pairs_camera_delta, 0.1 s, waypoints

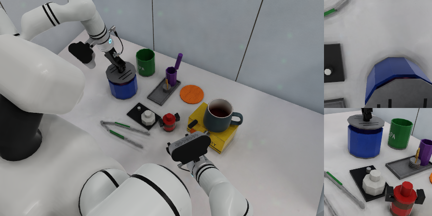R 54 106 826, -27 -27 92, 90 -41 14, 57. L -156 -150 987, 19 40 90, -74 -55 40, 20. Camera 835, 0 -59 -81

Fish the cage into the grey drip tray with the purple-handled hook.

R: position x=+5 y=+1 z=+10 rotation rx=-0.4 ry=-2.0 rz=+5.9 grip=+1 | L: position x=+0 y=+0 z=+0 rotation rx=+0.0 ry=-0.4 rz=-0.3 grip=-13
